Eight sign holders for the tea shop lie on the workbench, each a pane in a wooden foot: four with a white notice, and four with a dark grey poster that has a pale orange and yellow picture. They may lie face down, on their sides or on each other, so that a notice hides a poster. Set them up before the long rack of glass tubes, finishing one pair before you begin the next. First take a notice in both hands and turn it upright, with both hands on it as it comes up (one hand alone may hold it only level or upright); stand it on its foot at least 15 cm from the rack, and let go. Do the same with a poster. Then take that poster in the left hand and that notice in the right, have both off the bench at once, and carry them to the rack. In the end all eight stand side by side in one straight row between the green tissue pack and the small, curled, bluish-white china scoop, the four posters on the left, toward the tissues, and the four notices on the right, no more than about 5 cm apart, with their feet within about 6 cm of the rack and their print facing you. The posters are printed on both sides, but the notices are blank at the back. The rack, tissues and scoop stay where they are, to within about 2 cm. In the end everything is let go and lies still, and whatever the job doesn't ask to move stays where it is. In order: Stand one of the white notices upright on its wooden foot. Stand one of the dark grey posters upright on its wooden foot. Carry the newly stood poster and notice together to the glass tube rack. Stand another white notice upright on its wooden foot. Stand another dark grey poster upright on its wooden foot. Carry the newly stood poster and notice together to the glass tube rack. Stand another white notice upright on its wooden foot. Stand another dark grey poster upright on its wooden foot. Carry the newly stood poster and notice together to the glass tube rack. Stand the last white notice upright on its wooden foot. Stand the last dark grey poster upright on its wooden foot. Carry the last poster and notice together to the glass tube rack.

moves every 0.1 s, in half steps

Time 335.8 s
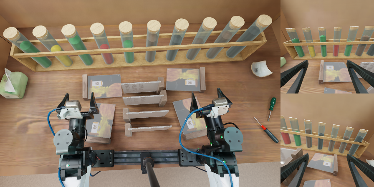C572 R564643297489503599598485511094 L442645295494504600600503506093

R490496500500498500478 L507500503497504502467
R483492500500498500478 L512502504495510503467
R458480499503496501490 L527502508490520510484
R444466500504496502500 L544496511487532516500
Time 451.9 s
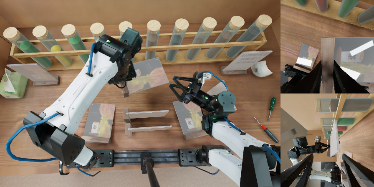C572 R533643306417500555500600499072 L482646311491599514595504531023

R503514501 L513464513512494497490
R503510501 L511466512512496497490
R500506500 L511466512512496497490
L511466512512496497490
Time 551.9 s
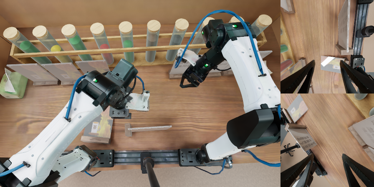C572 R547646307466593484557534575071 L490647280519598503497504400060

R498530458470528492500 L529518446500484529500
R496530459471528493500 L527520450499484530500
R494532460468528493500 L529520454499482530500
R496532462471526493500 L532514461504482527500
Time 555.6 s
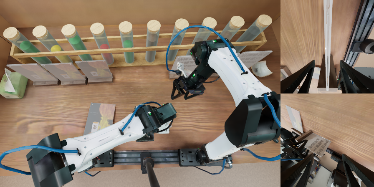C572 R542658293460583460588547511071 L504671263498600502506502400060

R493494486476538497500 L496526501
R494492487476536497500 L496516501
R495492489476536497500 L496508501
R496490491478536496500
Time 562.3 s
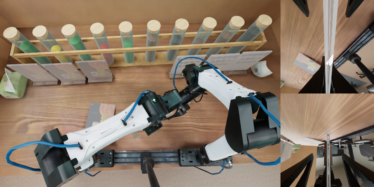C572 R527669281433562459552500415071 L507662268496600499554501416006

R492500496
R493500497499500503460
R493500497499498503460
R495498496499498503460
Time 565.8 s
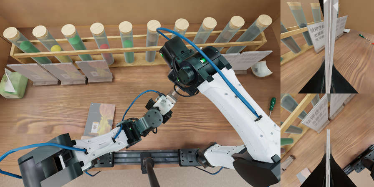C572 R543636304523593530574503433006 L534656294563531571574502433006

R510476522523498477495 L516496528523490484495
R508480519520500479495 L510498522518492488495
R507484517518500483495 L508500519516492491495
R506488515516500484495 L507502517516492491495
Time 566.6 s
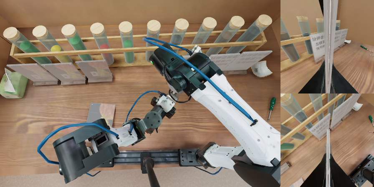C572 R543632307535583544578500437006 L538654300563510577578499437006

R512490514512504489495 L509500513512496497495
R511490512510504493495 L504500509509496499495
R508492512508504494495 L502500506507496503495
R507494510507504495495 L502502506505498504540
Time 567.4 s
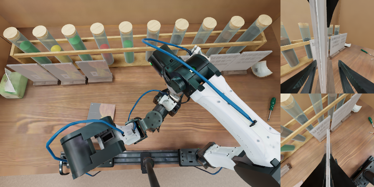C572 R543632308537581546577501437006 L540651301563503578578500437052

R510492508504502492495 L494522502496498505500
R506494505504500495495 L496520501
R505496504 L494514499
L496510498
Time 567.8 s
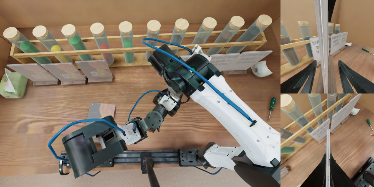C572 R544631308539579548577500436006 L540653301562504578578500438052

L496508498
L496508498
L497506499
L497504499
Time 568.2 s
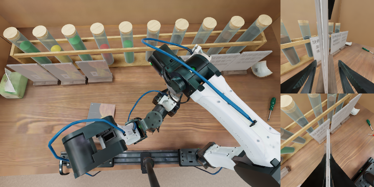C572 R544631308539579548577501436006 L539654301562505578578501438052

hold
hold
hold
hold
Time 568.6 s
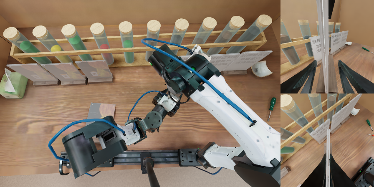C572 R544631308539579548577500437006 L539654301562505578578501438052

L490498490
L481498476
L463492457500498500540
L452476443501496494540
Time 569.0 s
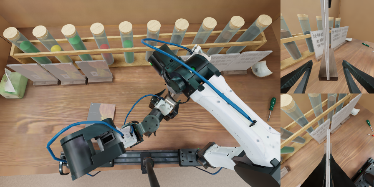C572 R544631308539579548577500437006 L535658296562511578578503437082

L452464451503494491521
R507506495500496500495 L443474474493480490500
R516514491500492500495 L433488490485466493500
R537526480497482499495 L431490499478462489500
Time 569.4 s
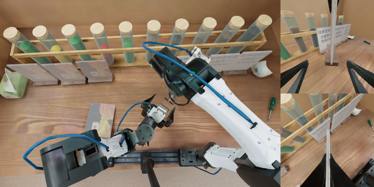C572 R545633308537578550579501439006 L526659290555517582583502444093

R556536472497474499495 L435486504479462483500
R557536470496472498495 L447482505481468479500
R557540466494468495495 L453482503480472478500
R552546467491464494495 L457486501480476478500
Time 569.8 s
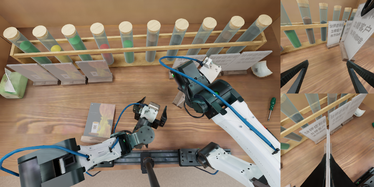C572 R556640303531577555585503448006 L517661290542527587591494458093

R554554463489462495495 L461482500480476475500
R534538475491468497495 L475480503487482477500
R526538470491468497495 L473482504482480474500
R526544467492466498495 L466486504476480473500
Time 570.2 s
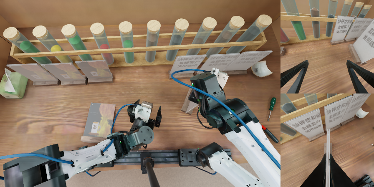C572 R564646298525578558591501459006 L510664289534537586594487468093

R526540467493472500495 L475476505480480470500
R515536475494474499495 L477470506478480464500
R504536485496476501495 L475476505470482463500
R498536489495482503495 L471476503463482460500
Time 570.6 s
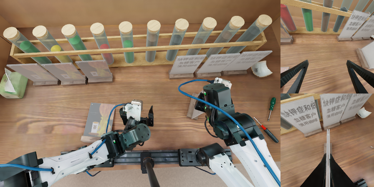C572 R569653293521578559595498468006 L501666288527549583596478482093

R494532495495486503495 L477474501461482457500
R488520501496490505495 L482476498459486455500
R488516501496492505495 L482478495459486455500
R490516500495494506495 L483480492459490458500
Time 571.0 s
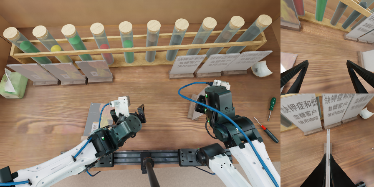C572 R569654293520577560596498472006 L492668287524564573593464501093

R490516500495496506495 L484478491457492459500
R492516498495498506535 L485478489457494459500
R492516498495498506535 L487478487458496461500
R491516497493498505521 L487478485457498462500
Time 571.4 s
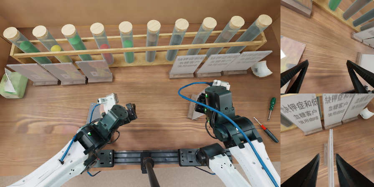C572 R569655293519578560596498472039 L483670285526578557587455522093

R491514497493498505500 L486476483458500463500
R493510497493498505533 L488474482461500464500
R493506497496498505533 L489472484463502464500
R494488487498500504516 L487472485465502466500
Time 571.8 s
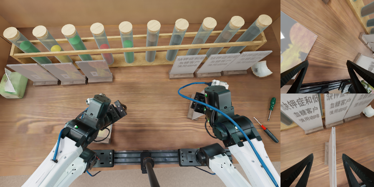C572 R568656293517580558596499473072 L474671281531588537577454544093

R493474476 L484472487466504468500
R487444467 L486474490472504470500
R480412468511502502500 L489472495479506473500
R482398471517504503500 L492472498486506476500
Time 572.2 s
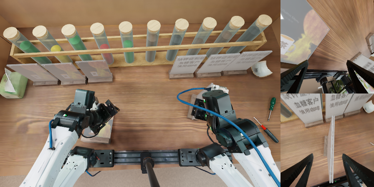C572 R566652285516583553597497476072 L468672276539591516569460560093

R467408491515504507500 L487472502487504477500
R449418511512504511500 L481474501486500480500
R439428520508502512500 L479478505489500484500
R435456530501502516500 L477478506490498485500
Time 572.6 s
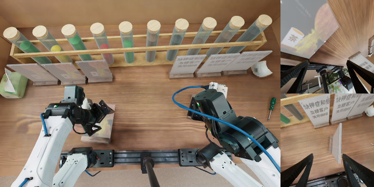C572 R558642285511583554598501479072 L463672273545589504563466570093

R431474537500500522500 L475480505488498486500
R422484542498496526500 L472482505487496487500
R413496536497488531500 L466486504488492489500
R409504531495484535500 L462488502486490490500
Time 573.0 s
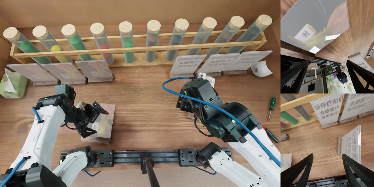C572 R547643292500585552598511481072 L458672270550586492556475579093

R420504521494484533500 L466488504489492491500
R420518514489482534500 L461490503487490492500
R419526512489482537500 L453492498485486493500
R433528505489484530500 L457494501488488496500
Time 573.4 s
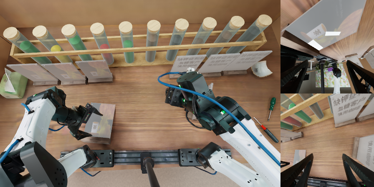C572 R534646296480585549595529489072 L452672268556581485546484588093

R434540499486482529500 L453498498487488499500
R427540504488482535500 L448498495483484497500
R442536501486484529500 L453498496487486499500
R442540496484484530500 L451500492487484499500
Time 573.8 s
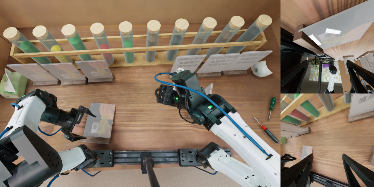C572 R524652297463582543590543496072 L446672265561577482535494593093

R431538501488482535500 L447500490483480497500
R443534498486484529500 L454500493486484497500
R442540494483482529500 L452502490486482497500
R438536499485482532500 L449500489486480497500
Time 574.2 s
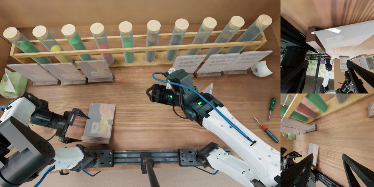C572 R514658300446576537582557502072 L440673263567572482522504597093

R444534497485482527500 L452502490487482499500
R453532491484484523500 L464506490491486501500
R455522494487486523500 L475508493493488500500
R461520496489488522500 L478508493493488500500
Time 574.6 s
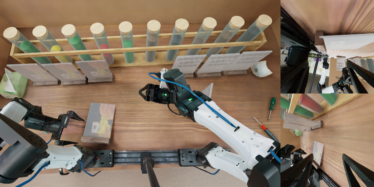C572 R506663300434570529574567505072 L435674260570569483514510598093

R468522493488488518500 L482510495494488502500
R475518493490490514500 L483508497495490503500
R479512495492492510500 L490510500498494504500
R485508496493494507500 L497512499
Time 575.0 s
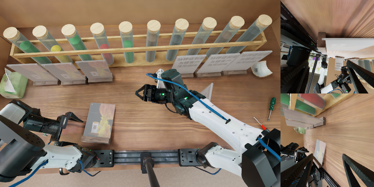C572 R503666300429566524569572506072 L434675260571569484510513599093

R486508497495496506500 L504514499
R487506499496496508500 L508514497
R487506499496496508500 L509514499
R491508497493498505500 L507510500
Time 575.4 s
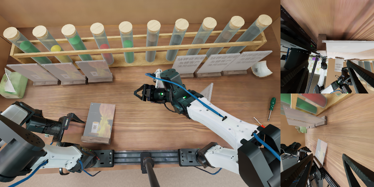C572 R501666300426564522567574507072 L435678259570569484509514599093

R495506496495498503500 L504506502
R496502498
L498502504
L499502503
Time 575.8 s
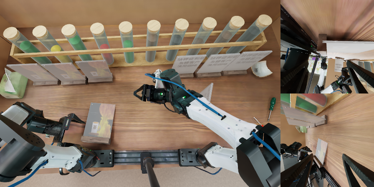C572 R501667300426564521566575507072 L436678258571569484509514599093

L499502503
hold
hold
hold
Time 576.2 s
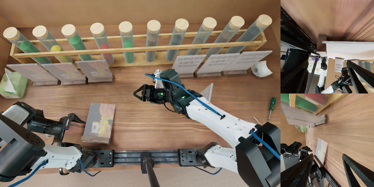C572 R500667300425563520566575506072 L436678259570569484509514599093

hold
R497500502498498504500 L501502502
R492502503497496509500 L506504501
R482506505494490519500 L518518498
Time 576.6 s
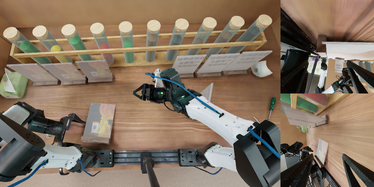C572 R499667301423561520563578507072 L436679258570570483510514599093

R472508502490486528500 L529528497502500503500
R472514495484482533500 L537532497
R473514489481478532500 L539530497503498501500
R480510485482478530500 L533524499
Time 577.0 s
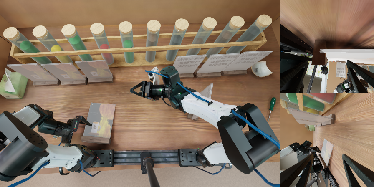C572 R495669304413547512548587508072 L442686257567572482511513598093

R481504484485480527500 L527518501502496499500
R484498484486482526500 L518510505
R487502485484482523500 L512504507
R493504486483482521500 L506500505
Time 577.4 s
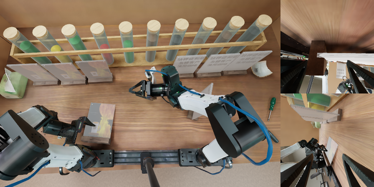C572 R492669304406535503535594507072 L444688257568572483511513598093

R492502488486482522500 L503500505
R492498491487482523500 L501500504
R492496491486482522500 L501500504
R492496491485482520500 L501500504503498501460
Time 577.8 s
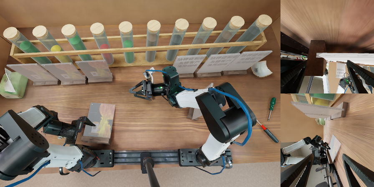C572 R492670303403523494522597505072 L445688257568572484510513599083

R491494494488482521500 L501498504503498501460
R490492500489484520500 L501498502500500500460
R491492501487486516500 L501500502500500500460
R491492501487486513500 L498500501500500500460
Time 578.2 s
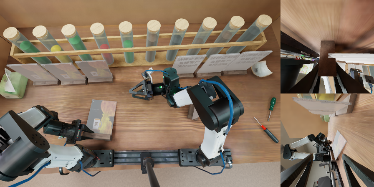C572 R490670303402512487511599504072 L445687257568571484510513599023

R491492504488488511500 L497502502501500502477
R491494504488490511500 L497502502499500503478
R492494506490490510500 L497502502499500503478
R492498506487492506500 L497498502498500501478
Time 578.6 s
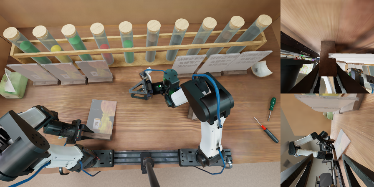C572 R490670302402504482504600502072 L445687257568571484510513599023

R489500505487494506500 L497496502
R485496506491496504500 L495484513
R478500503488496501500 L495470521
R478496503496498501500 L500446532503500501490
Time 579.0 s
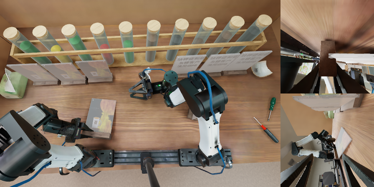C572 R489670303402501480502600497072 L444685259567572483510514599023

R481494504 L510428539505502497490
R481496501 L513434540507502495490
R481496501 L522440543513500494490
R482496502 L529444538513500491490
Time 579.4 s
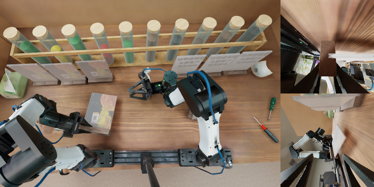C572 R489670303402501480502600496072 L446677263565574481515512598023

R483496504 L531446535514500488490
R483496504 L528452534514498488490
R487496502 L525456529512498489490
R492498503 L523460526511498488490
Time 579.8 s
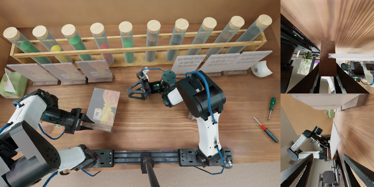C572 R487670303402501478501600498072 L449672267566573483517508598023

R496500505 L519464524509498489490
R498500504 L517466522509498489490
L519466521510498490490
L518466519510498490490
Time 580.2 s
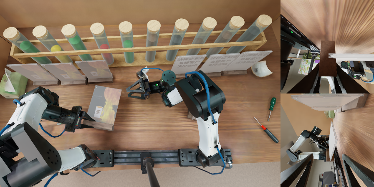C572 R487669303402501479501600498072 L450670268567573484518506598023

L516466520510498490490
L514470517508498490490
L511474516506498491490
L511476512506496491490
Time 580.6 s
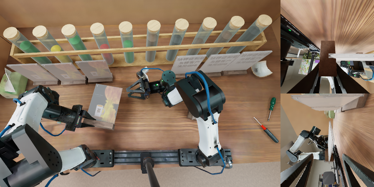C572 R487669303402501479501600498072 L451668269567572484518504598023

L511478512506496491490
L510478510506496491490
L510480510506496491490
L505484511507498495490
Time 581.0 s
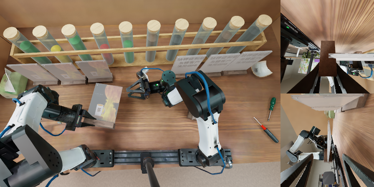C572 R487669303402501479501600498072 L452667270569571486517504598023

L503490508505500497490
L502494503
hold
hold
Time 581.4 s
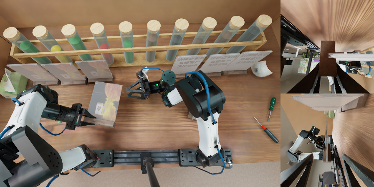C572 R487669303402501479501600498072 L452666271570570487516502599023

hold
hold
R497500499
R492500498
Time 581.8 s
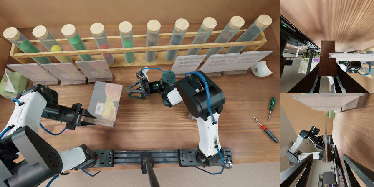C572 R486669303402501479501600498072 L452666271570570487517501599023

R472498495
R455496494
R443492495
R446492498
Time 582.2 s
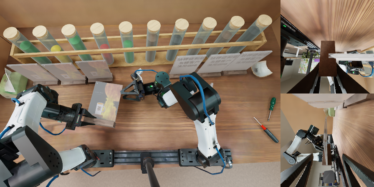C572 R479669300403501477502600497072 L452666271570570487517501599023

R455494504
R464496508
R471496508
R476496507
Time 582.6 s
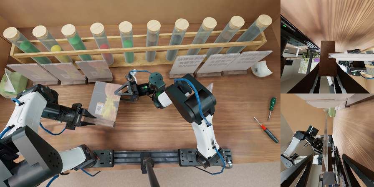C572 R473669300403501478502600498072 L452666271570570487517501599023

R477496506
R480496506
R483496507
R485496506
